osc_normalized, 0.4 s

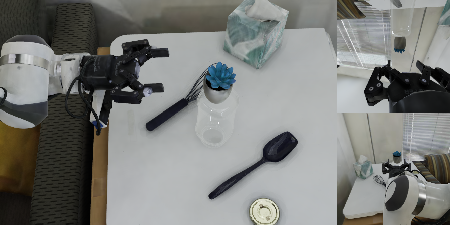R 644 172 240, 71 -67 21, 69 73 1, 88. Camera 272 -341 1002, 34 46 -82, 81 -59 0

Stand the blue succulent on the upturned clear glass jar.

[0.000, 0.003, 0.000, 0.000, 0.000, 0.000, -1.00]
